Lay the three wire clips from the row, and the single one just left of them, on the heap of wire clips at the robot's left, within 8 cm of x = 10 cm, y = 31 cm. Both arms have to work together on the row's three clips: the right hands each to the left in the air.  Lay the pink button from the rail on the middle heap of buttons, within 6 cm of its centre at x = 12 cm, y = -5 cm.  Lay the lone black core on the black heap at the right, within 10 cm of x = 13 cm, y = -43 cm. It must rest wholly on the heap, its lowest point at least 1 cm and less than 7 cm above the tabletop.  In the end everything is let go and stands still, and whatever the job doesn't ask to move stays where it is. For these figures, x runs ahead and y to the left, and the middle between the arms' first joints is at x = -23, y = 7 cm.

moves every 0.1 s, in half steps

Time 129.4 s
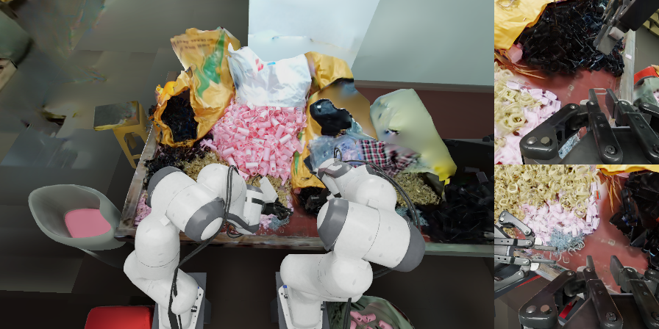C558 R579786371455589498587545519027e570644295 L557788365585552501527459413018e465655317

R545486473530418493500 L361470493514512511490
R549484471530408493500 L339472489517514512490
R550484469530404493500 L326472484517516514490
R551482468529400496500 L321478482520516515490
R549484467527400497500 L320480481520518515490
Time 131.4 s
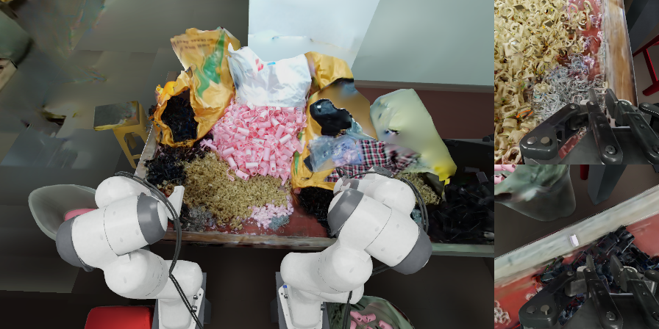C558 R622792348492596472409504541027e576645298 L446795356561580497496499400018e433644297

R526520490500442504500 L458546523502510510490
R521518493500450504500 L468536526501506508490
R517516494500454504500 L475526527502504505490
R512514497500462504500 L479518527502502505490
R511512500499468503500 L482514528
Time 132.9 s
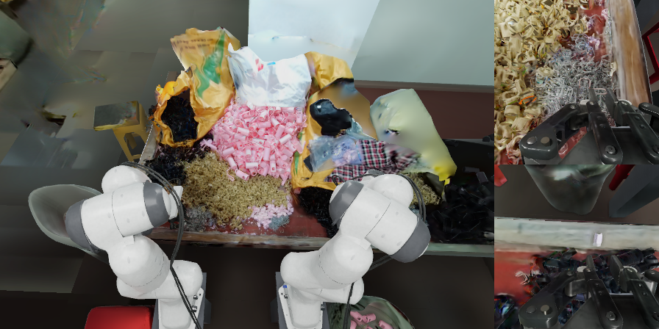C558 R628797345500595468400500500027e578647304 L441801359557582495492500400018e433647307

R495494502 L502496499
R492496501 L502496499
R493496499 L502496499
R493498499 L502496499
R497500497 L502496499
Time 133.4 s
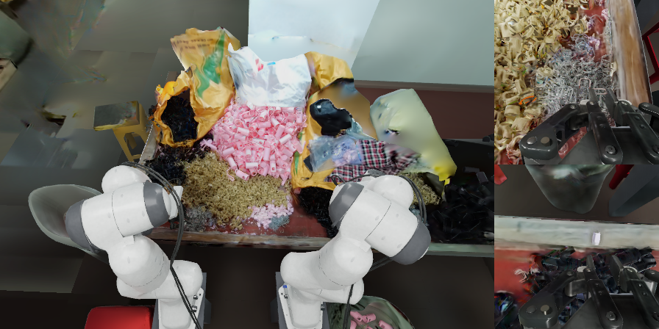C558 R627796346500595469400500500027e578646303 L441801359557582495492500400018e433647307

L502496499
L502496499
L501496497
L501498497
L500500496
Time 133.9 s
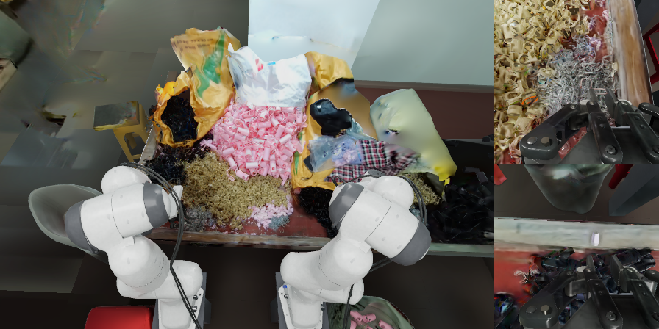C558 R627796345500595470400500500027e578646303 L441801359557582496492500400018e433646306

L500500496
L500500496
hold
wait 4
L498512501
L498522501
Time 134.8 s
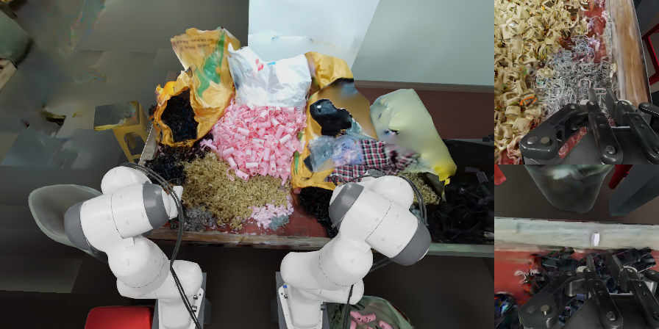C558 R627796345500595470400500500027e578646303 L442801359557582496493500400018e433646306

L500530500
L499536498
L499536498
L500532500
L499524503
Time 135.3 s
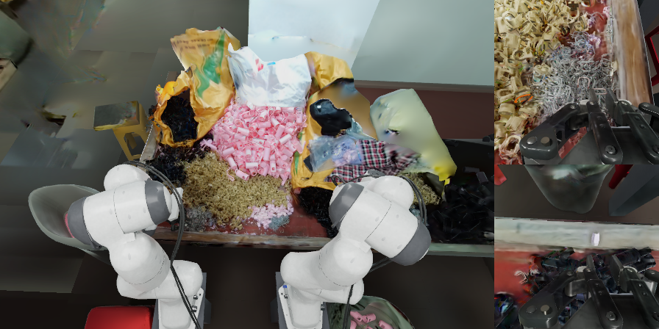C558 R627796345500595470400500500027e578646303 L442803358557582497495500400018e433647309

R501500502 L498518505
L497516508500506500526
L498514510502506499526
L498514510502506499525
L500514509500504500516
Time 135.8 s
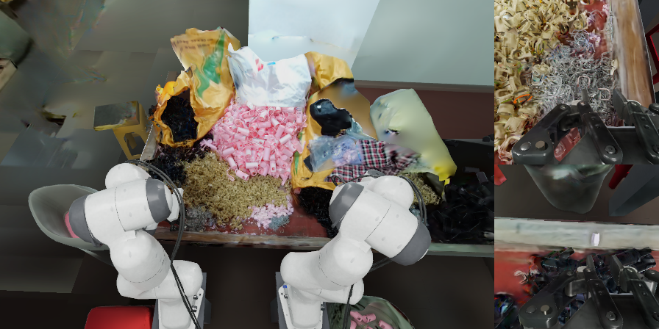C558 R627797345500595469400500500027e578646303 L441804358557582496493500400036e433648310

L498504505500502500507
L497492503
L510468502501508502500
L524448500504514505500
L557428500505524506469
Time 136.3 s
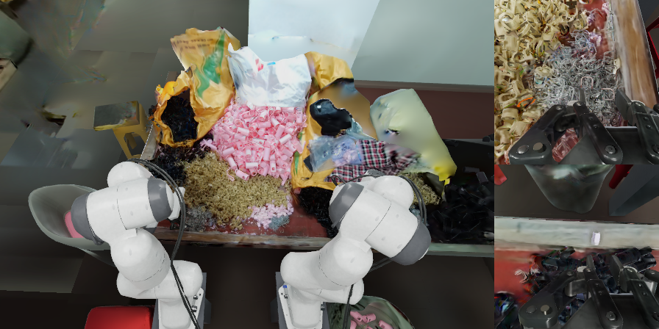C558 R627796346500595470400500500027e578646303 L443804360556583494488501401042e434648310

L585414499507530510469
L618414495508538512473
L639420487508542514482
R500504489506506499500 L649436485507546515492
R501508478515512500500 L647450486507546516500
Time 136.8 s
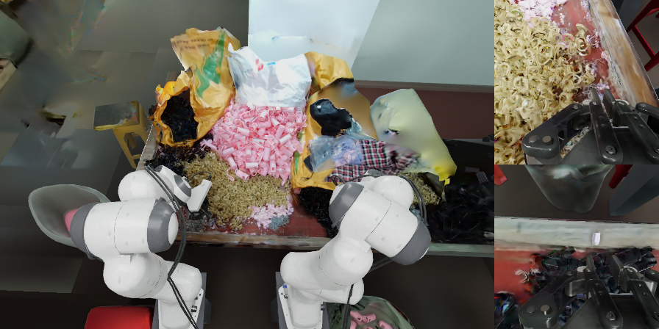C558 R627796346500595470400501501027e578646303 L465792362550585485464504407012e439644298

R500514467525518497500 L645466489506548517500
R497516455530522499500 L642476497505548515500
R491514456533522500500 L641484506504548514500
R486510460531520501500 L641496511501548513500
R482510471525514502500 L640508513499548512500
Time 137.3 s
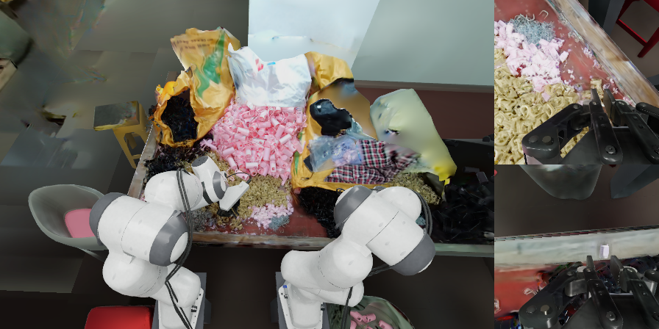C558 R629801339500599484401502514027e579646299 L499787360536589474433505426012e447645299

R482512480519508503500 L640516513496548511500
R483512488514504502500 L633524512493546510500
R488512492511500504500 L625526514493544508500
R491512495508500503500 L614530514492540506500
R495512494506500504500 L605532514492538506500
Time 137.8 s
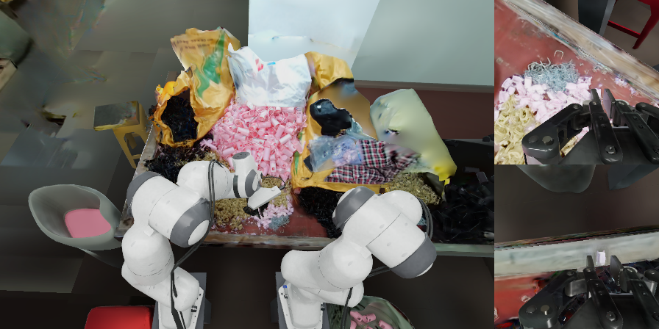C558 R628804338500599490401502516027e580646298 L526791360525590463413504450012e459651313

R495512494 L592534513492534506500
R495512494 L583534513492532506500
R496510495 L571536512492530506500
R496510495 L562536511492528506500
R495508498 L549534511494524505500
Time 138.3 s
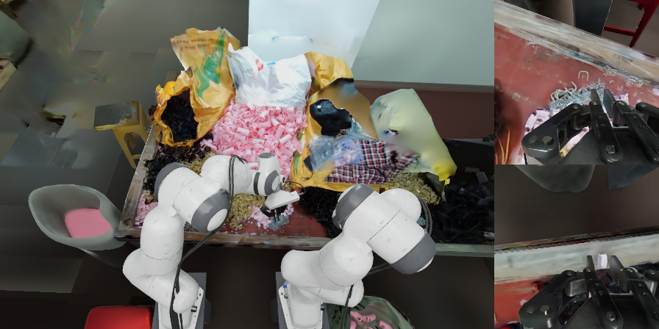C558 R628805338499600490401501517027e580646300 L544798358517588455405502468012e469661325

R495506498 L538534511495522504500
R495504498 L525530511495520504500
R495502498 L516526510498518505500
R494500501 L505520511498514505500
R494500501 L499514512500512504500
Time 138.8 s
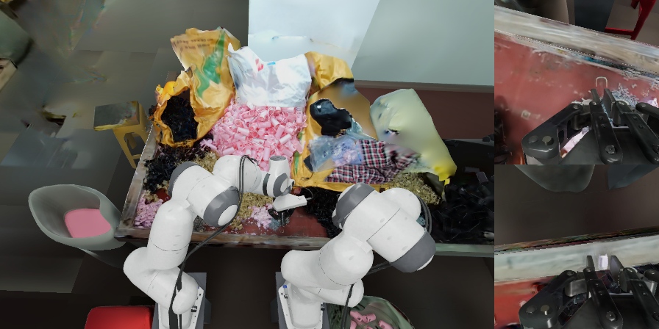C558 R628806337499600491401501517027e581646301 L551805357513586451403502477012e475668331

R493500499 L491504513500510504500
R493500499 L485496516500508504500
R496500500 L481490517501506506500
L481488515502504505500
L479488516502504505500
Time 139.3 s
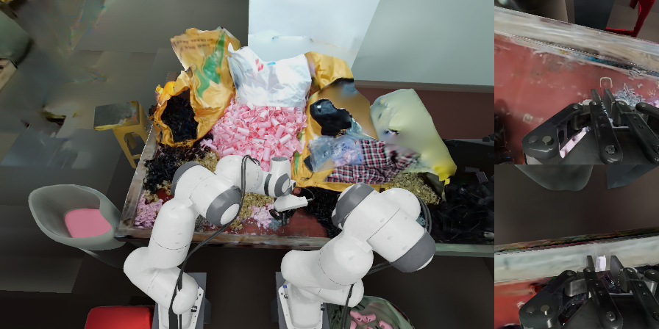C558 R627806337498600492401500516027e581646301 L552807357513586450402502479012e476670332

L478490514502504505500
L480488514501502506500
L483490512
L488492508
L495494502
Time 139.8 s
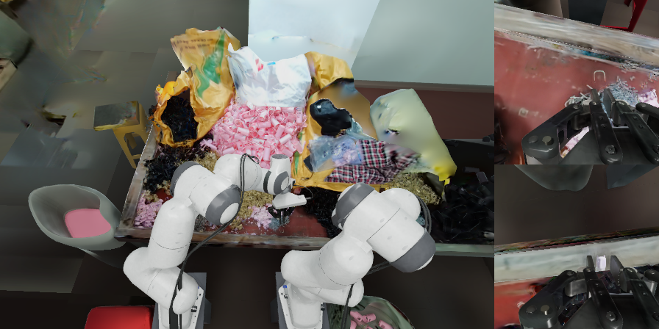C558 R627806337498600492401500516027e581646301 L550806359510586450402500481012e476670333

L498494496
L500496496
L500496496
L500498496
L500500496
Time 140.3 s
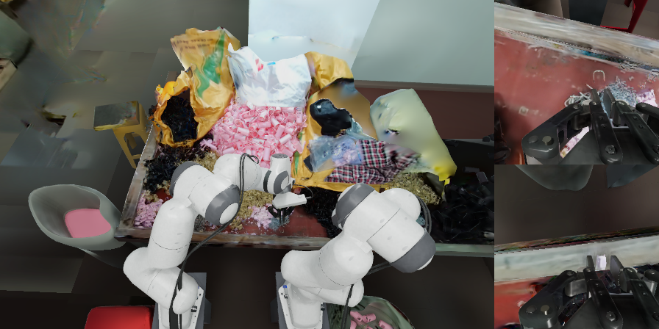C558 R627806337499600492401500516027e581646301 L550805359510586450402500480012e475670332

L500500496
L498502496
L498502496
L497502497
hold
hold
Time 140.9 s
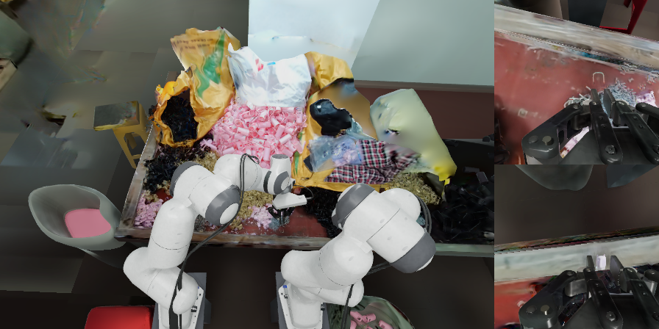C558 R627806337498600492401500516027e581646301 L550805359509586450402499480012e476670332

hold
hold
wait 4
R499500498498500501473 L508506490
R499500498498500501473 L516510477
R499500498498500501476 L520514462
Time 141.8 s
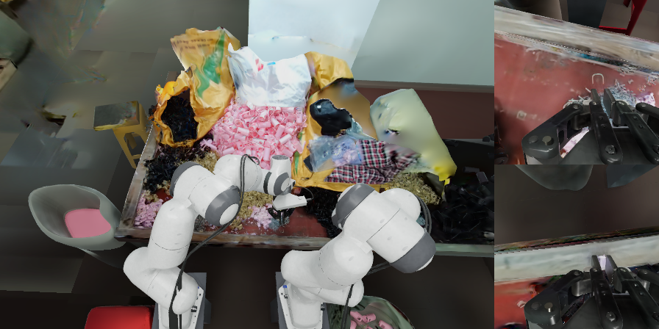C558 R627806337498600492401500516013e581646301 L550806357509586451402499481012e476669332

R499500498498500501486 L524514452
R499500498498500501489 L520516458
R500500500500500500489 L516516467
R500500500500500500489 L511514482
L509514491
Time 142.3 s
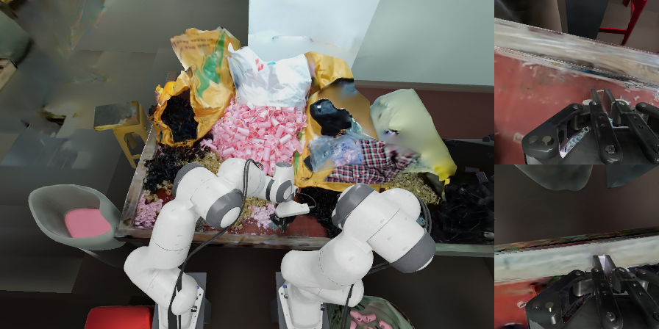C558 R627806337498600492401500516011e580646300 L551809351508587451402499482012e477669330

R500494500 L511512495
R500490500 L512510497
R501480502 L514510496
R502472504 L514510496
R502466505 L514510496
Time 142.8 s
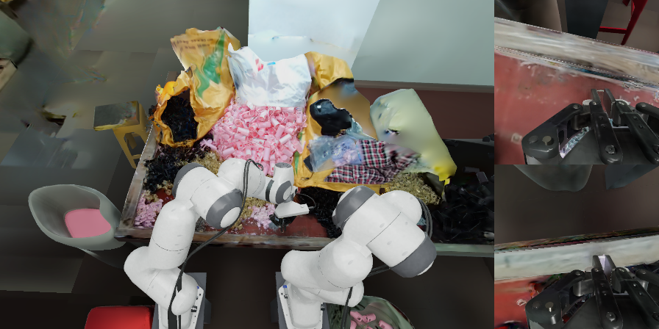C558 R627804337497600491401499515011e580646298 L551809351508587452402499482012e477670330

R504466505 L514510496
R504468505 L514508496498496496500
R505472502 L514508496
R507478501 L512508497
R508486499 L508506499
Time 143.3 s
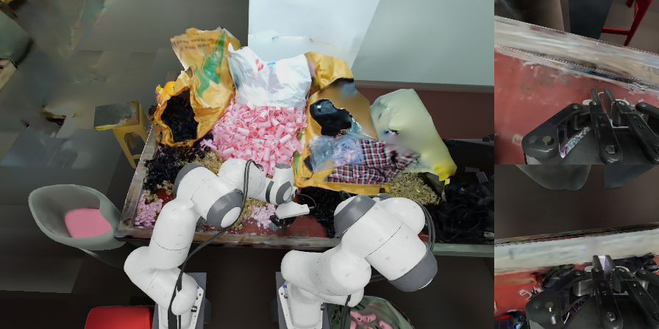C558 R626799338497600492401498515011e577644291 L552810351509587451402499480012e478670331

R509492496 L504504500
R509496496 L503502503
R509498496 L503502503
R507498497 L503504503
R505498498 L503504503
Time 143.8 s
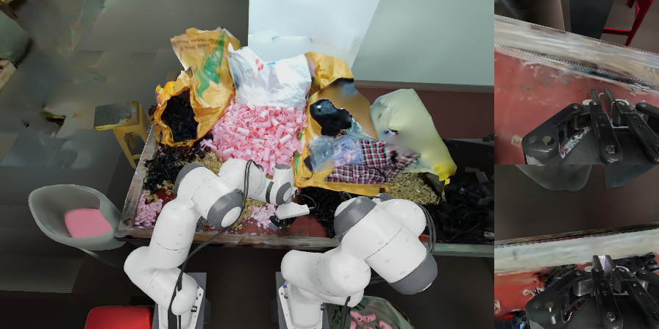C558 R627799338498600492401499516011e577644290 L552811350510587451402499479012e478670331

R504498500 L503506503
L503508503
L503506503
L503504503
L503502503
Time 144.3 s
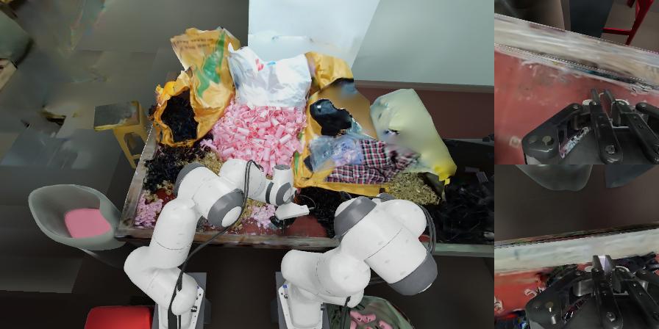C558 R627798338498600492401500516011e577644290 L552812350510587451402500480012e478671331

L503502503
L503502503
hold
hold
hold
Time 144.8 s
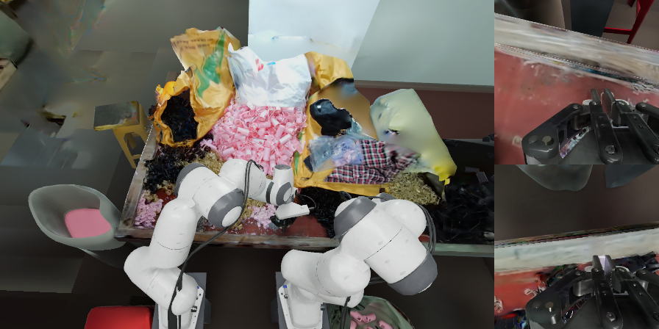C558 R627798338498600492401500516011e577644290 L553812351510587451402500480012e478671332

hold
hold
R495496502498498501490 L497502499498500501488
R492492506 L497502499498500501488
R482486513497496499490 L497502499498500501491
R473482519497494499490
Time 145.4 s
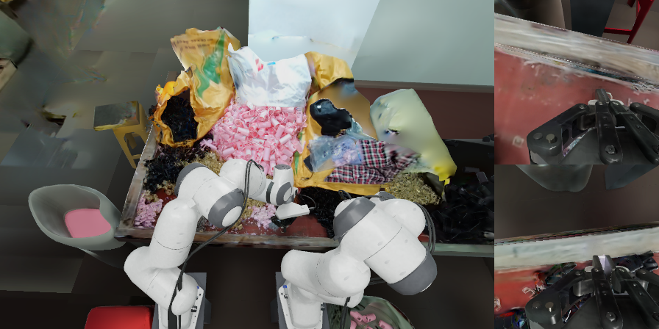C558 R626797339499600491401500515011e576644290 L553812351510587451402500480001e478671332

R461482524497492499490
R450482529498490501490
R436488533498490501490
R426492536498488501490
R420496536498488501490 L498494501
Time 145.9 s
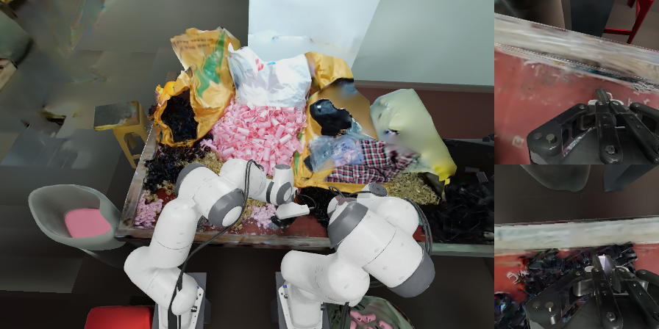C558 R618795345500599488400501509011e573644288 L553812351510587451402500480001e478671332

R419500535498488501490 L496488502
R425502529499490503490 L490472511
R430502525499490503490 L480456520
R437502522499492503490 L464442527
R439504521500494504490 L451432533
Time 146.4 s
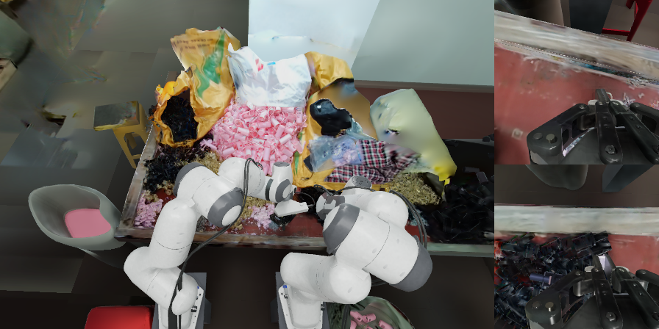C558 R609795350502599487400502502011e572644289 L552811353510586450402500480001e478671332

R445504518500496504490 L445432529
R449504514500496504490 L443438524
R457504511 L449450512
R461504507 L453458504
R469504503501502506490 L463468495
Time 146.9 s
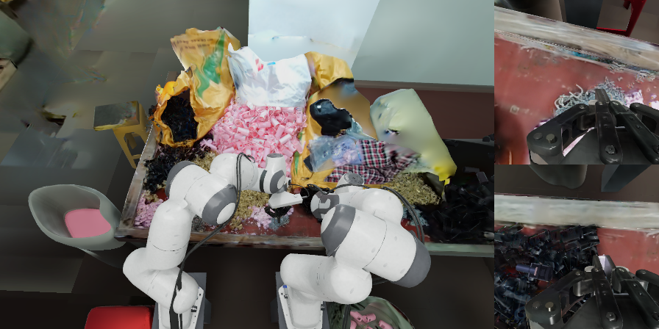C558 R603795353503599486400503498011e571643289 L545804359511586450402500479001e473667331

R472504502501502506490 L472472491
R476504500501502506490 L475474489
R476504500 L478474490
R476504500 L479474492
R477504502 L479474492
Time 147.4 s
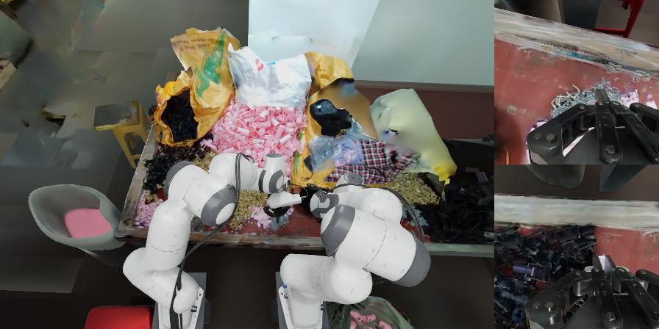C558 R602795353502599486400502499011e571643290 L544803358511586450402500480001e472666330

R482504499 L481476493
R488502499 L485482496
R497502497 L490490498
L496498500
L500504500
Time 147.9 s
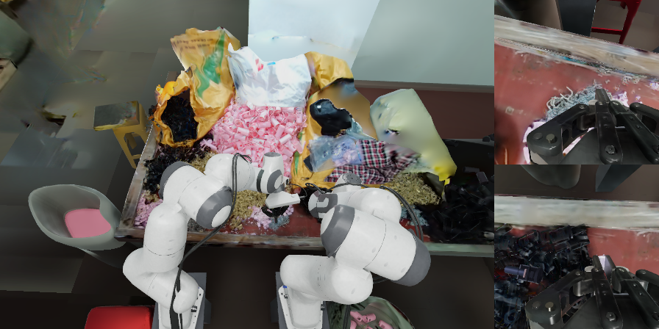C558 R600796353500599486400500499011e571643290 L542800358510586451402500480001e470663328

L503506501
L503506503
L506506504
L506506504
L506506504
L506506504
L506506504
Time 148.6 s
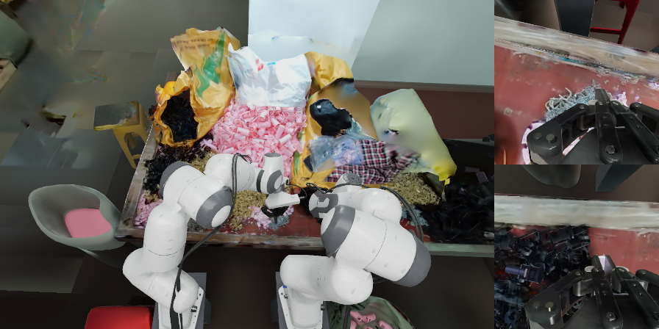C558 R600795353500599486400500499011e571643289 L541800357510586451402500481001e470663328

L506504504
L507504506
L507502506
L504500505
L503500503
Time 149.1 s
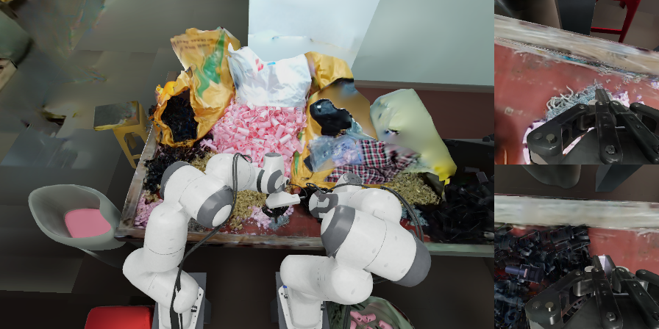C558 R600795353500599486400500499011e571643289 L542801358510586451402500480001e471664328

hold
hold
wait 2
L479492503
L460484505
R483496506 L425474508
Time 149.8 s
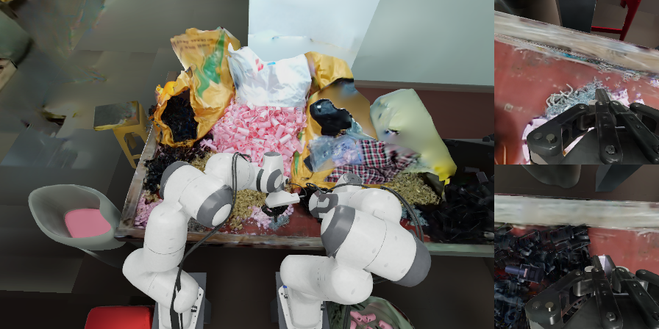C558 R600795353500599486400500499011e571643289 L541801359510586451402500480001e470664329

R463494510 L391462506
R431490518 L350454504
R407486522 L321448502
R378484531 L304450499
R359484533 L298454495
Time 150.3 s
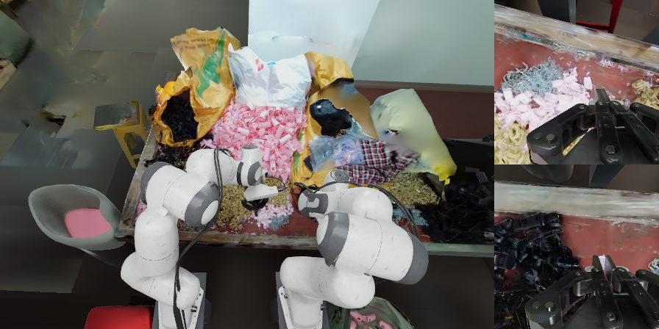C558 R585794358499599488400499497011e568643288 L515796365510586451402499478001e460657325

R346484537495504498490 L301460492
R339488538495504498490 L304466488501506497500
R343492541495504498490 L308474488500506496500
R347496545494504496490 L314480488500504496500
R360506544492506497490 L328486488500504496500
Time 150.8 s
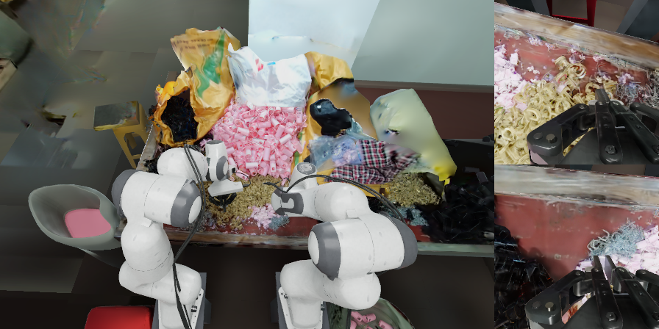C558 R558792365499600490400499496011e564643289 L482794369509587451402498479001e450652319

R367516545490506498490 L340492487498504496500
R382528540490506498490 L362500486498504495500
R394538537490506498490 L379506485498506495500
R411548532490504498490 L403514485498506495500
R424554530492504497490 L419522486498506495500
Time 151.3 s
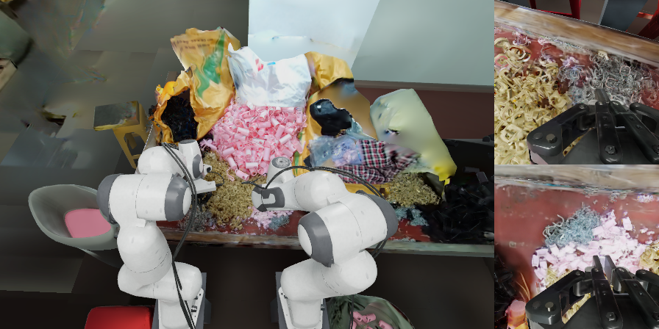C558 R535794371500599489400499496011e559645300 L453796370509587451402498479001e443651320

R444558526493506499490 L446532487498504496500
R459560521495506498490 L464542488500504496500
R475560513495506498490 L482544490500504496500
R483558510495504498490 L491544491500504496500
R488550508 L496538491500504496500
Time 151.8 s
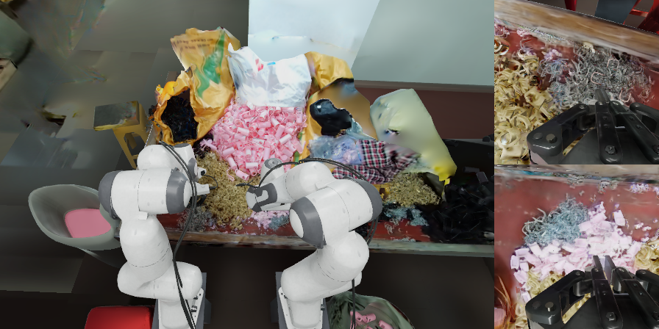C558 R530802373499599487400499497011e556647311 L447803370509586451402498479001e441654324

R490544507 L499532492500504496500
R490536507 L499520494502504495500
R492528506 L502514495502502495500
R492522506 L503506497502502495500
R494516505 L503502497
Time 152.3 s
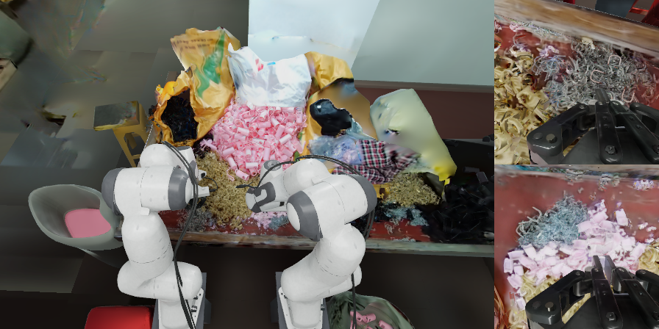C558 R530805373499599487400499498011e555649315 L446806369508587451402498479001e442655327

R494514505498502496518 L503500497502502495521
R494514505498502496518 L505500496502502495521
R494514505498502496518 L504500494500502496517
R495512504498502496509 L504500494500502496509
R495502502 L502492495
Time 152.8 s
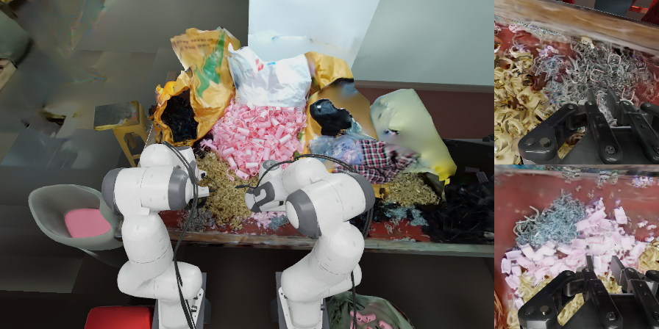C558 R529807374500599486400500499029e554650316 L446806369508587451402499481021e442655327

R494490501 L499484494
R495468504500500500524 L499464498499498498532
R499448507500500500524 L502444504499498498532
R502428514497500499521 L504424514499498498529
R505414520497500499512 L504410524499498498520
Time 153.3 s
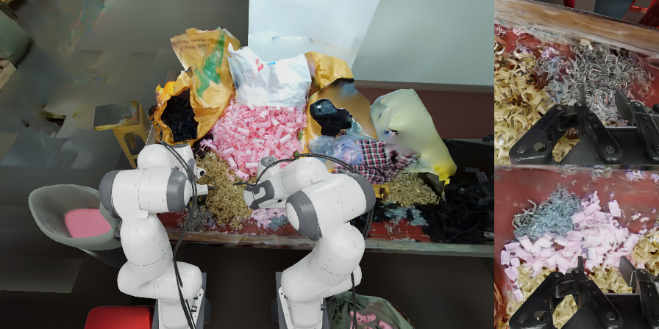C558 R527802377500599487400500499052e554649315 L446802371509587451402500481046e441654325

R506416524 L502414530499498498512
R508424523 L500424529
R511442515 L498442521
R515454509 L498454514
R515470500 L498468505
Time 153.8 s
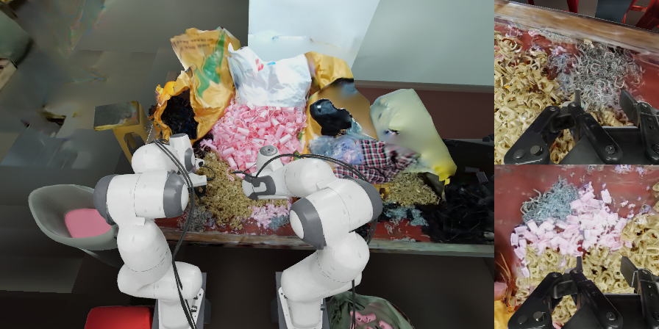C558 R526793382500599487400500499053e556647310 L446792376511587452402502481054e441651320

R515478493 L498476501
R514484492 L497480497
R515484489 L497482497
R516484491 L497482497
R516484491 L497482497
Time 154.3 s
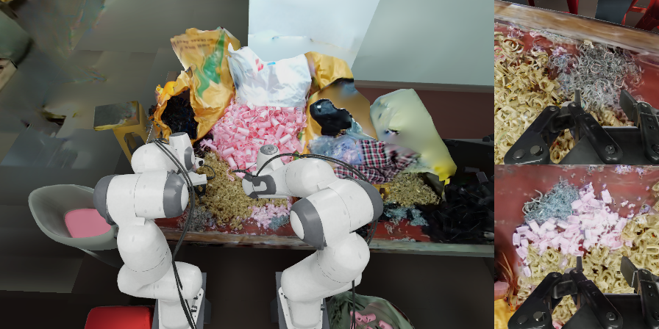C558 R527792382501599487400501500053e556647309 L446791376511587452402502481054e441651320

R512486492 L497486497
R508488494 L497490497
R502494495 L497494497
R500498496 L497498497
R498502495
